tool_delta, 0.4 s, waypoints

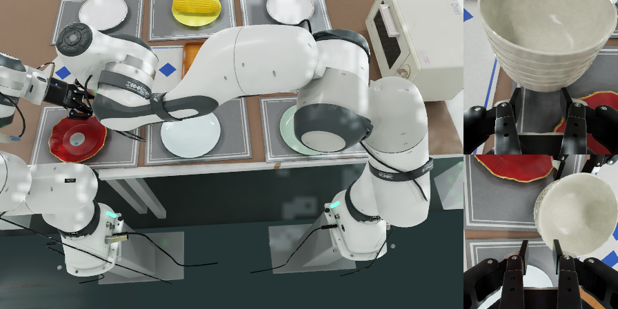R -310 785 503, -9 98 19, -13 -21 97, 31. L -411 889 565, 74 67 3, 5 -1 -100, 47. Camera 931, 0 91 41, 100 0 0

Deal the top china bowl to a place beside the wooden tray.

R521507525494494500501 L500500500501500500499
